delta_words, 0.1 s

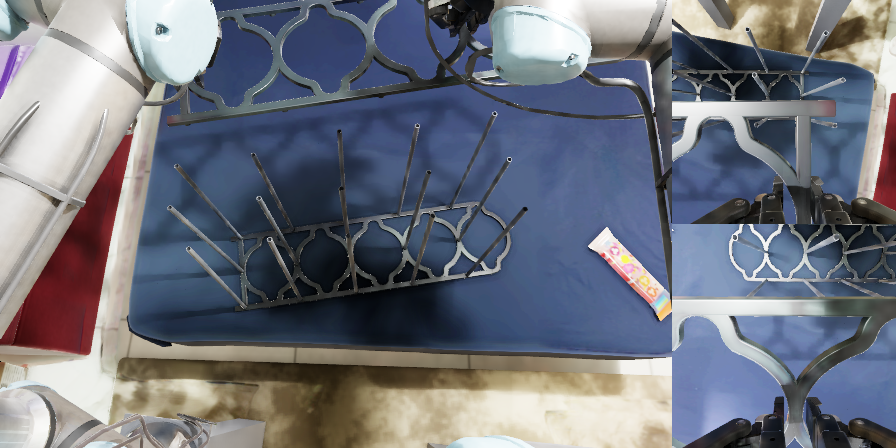R 151 535 490, -5 94 34, -99 0 -14, 21. L -231 536 414, -1 100 0, -99 -1 -14, 23. Camera 1104, -5 94 34, 100 5 0

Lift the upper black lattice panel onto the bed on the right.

R left 1 tipaway 0 close 21 L right 1 up 2 tipright 1 open 19
